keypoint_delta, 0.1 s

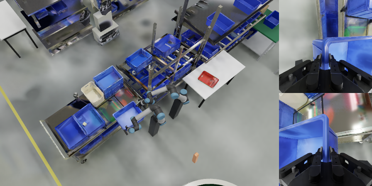R -10 3092 1334, -58 82 4, 71 48 52, 17. L -164 3085 939, -30 88 37, -52 -47 71, 17. Camera 3835, 1 89 45, 100 -1 0

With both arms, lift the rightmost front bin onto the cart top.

R489503505515510511491493493 L485503507510508488492491512
